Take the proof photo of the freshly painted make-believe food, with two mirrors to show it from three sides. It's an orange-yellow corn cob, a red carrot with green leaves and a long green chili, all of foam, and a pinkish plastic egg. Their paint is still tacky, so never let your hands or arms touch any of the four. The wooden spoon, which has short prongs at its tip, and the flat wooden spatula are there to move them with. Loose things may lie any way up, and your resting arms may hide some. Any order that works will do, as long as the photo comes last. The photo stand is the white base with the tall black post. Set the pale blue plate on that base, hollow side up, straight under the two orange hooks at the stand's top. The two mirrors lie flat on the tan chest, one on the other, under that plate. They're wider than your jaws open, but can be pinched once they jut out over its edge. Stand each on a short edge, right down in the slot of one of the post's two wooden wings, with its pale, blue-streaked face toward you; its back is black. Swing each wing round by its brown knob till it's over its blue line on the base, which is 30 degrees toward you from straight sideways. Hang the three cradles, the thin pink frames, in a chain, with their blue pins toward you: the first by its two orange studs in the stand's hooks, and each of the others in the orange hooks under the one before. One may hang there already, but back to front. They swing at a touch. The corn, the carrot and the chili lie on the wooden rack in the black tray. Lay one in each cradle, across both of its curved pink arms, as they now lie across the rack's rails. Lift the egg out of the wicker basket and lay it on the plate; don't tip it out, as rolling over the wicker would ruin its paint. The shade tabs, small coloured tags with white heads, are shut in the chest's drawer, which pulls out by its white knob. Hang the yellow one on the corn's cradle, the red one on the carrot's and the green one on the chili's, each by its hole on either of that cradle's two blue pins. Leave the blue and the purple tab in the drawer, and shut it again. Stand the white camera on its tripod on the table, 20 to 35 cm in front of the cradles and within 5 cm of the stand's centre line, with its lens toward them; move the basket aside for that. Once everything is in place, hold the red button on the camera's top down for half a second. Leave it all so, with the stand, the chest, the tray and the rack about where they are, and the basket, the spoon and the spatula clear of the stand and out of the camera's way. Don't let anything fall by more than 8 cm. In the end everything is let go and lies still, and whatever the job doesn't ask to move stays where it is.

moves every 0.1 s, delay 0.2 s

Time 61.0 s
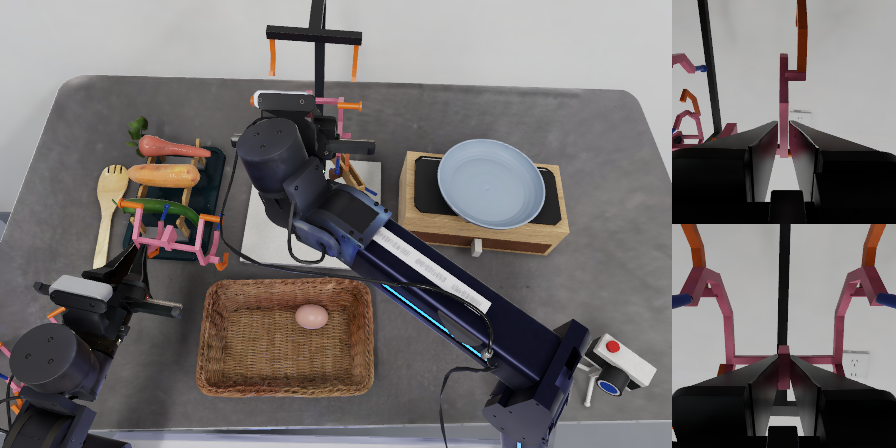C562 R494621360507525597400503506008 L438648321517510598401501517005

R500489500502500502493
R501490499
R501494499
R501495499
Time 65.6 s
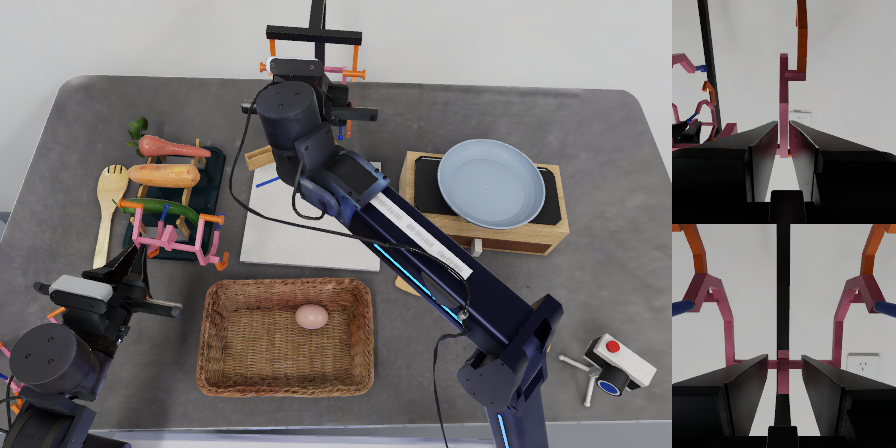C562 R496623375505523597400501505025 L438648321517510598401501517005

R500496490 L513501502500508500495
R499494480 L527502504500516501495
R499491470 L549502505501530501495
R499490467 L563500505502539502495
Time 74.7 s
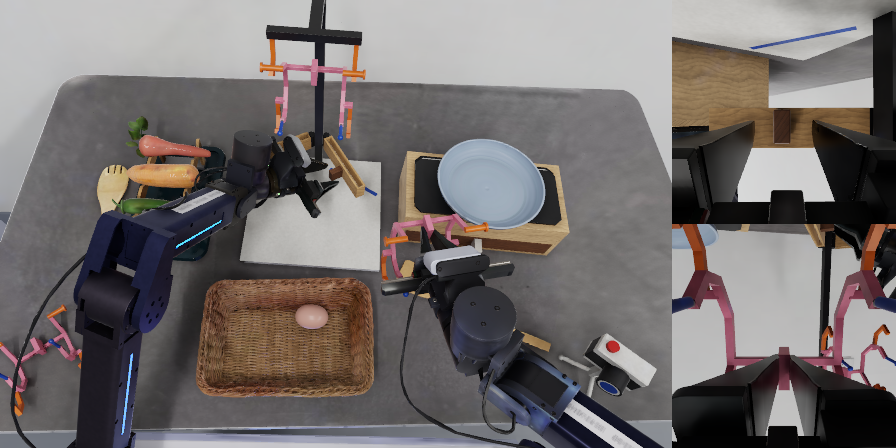C562 R535645327483522596402500482008 L505692380579542544452500588039

L501500499500501500461
L501500499500501500461
L501500499499501500475
L500501500499500500489
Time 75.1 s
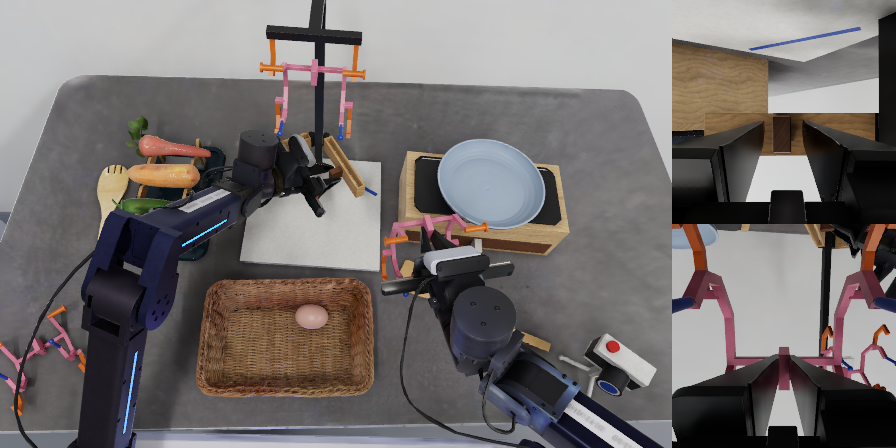C562 R535645327483522596402500482008 L507692381580542543452500588012

L500501500500500500489
L500501500500500500489
L504500502500494500490
L508500503500488500490
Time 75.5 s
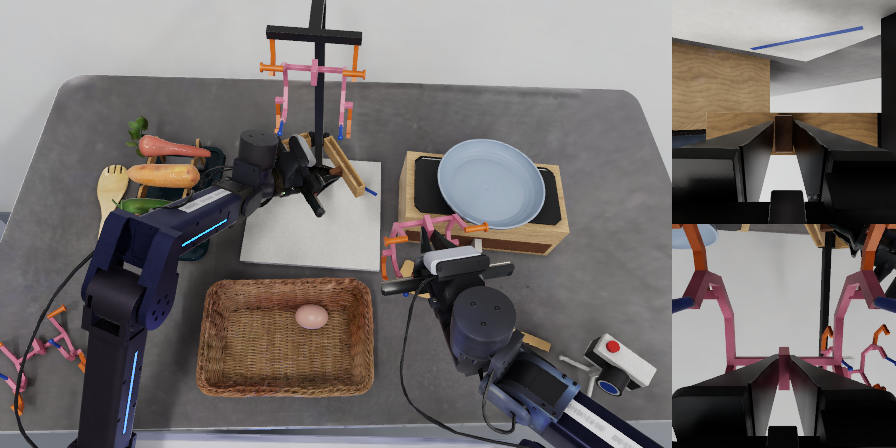C562 R535645327483522596402500482008 L507692381580542543452500588012

L510500505500484500490
L511500505500483500490
L510500506500483500490
L510500507500483500490
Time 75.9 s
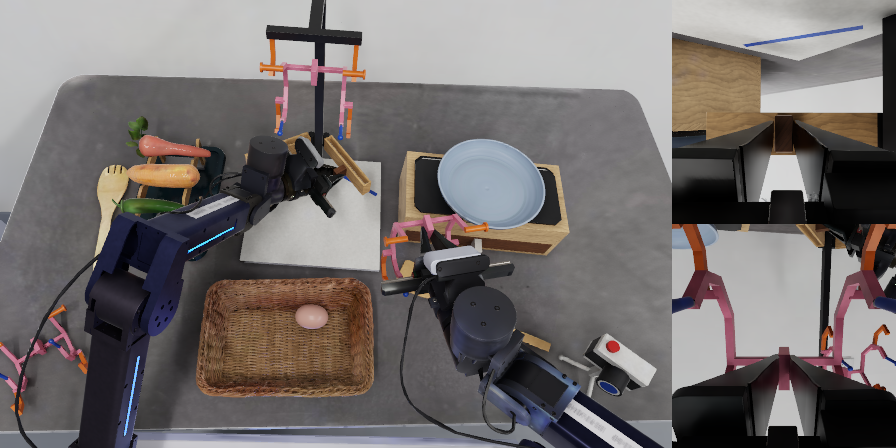C562 R535645327483522596402500482008 L509692382572543554440500580012

L509500507500483499490
L509500507500484499490
L508501508500485499490
L507501508500485499490
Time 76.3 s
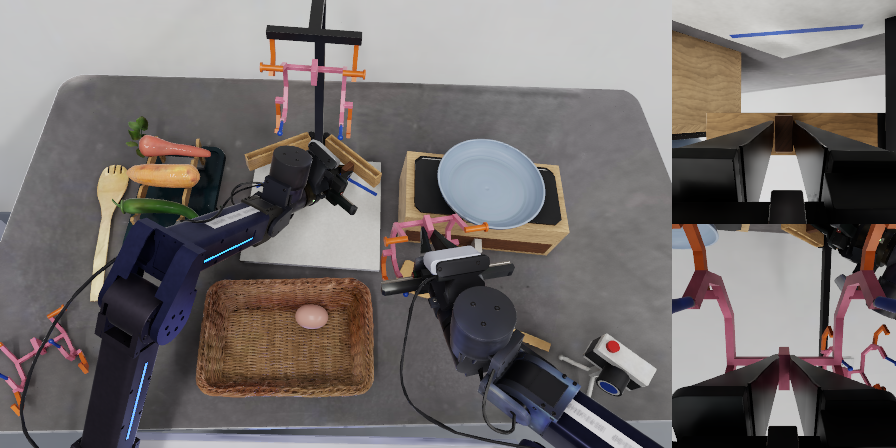C562 R535645327483522596402500482008 L513692384559543568424500565012

L504501505500491500490
L501501503500496500490
hold
hold
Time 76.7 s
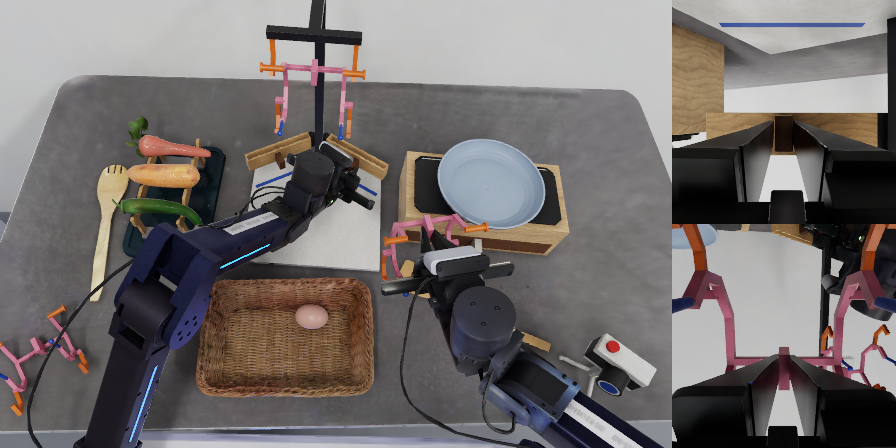C562 R535645327483522596402500482008 L515692385550543575417500555012

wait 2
L500501501500501500525
L500501501500501500525
L500501500500500500519
hold
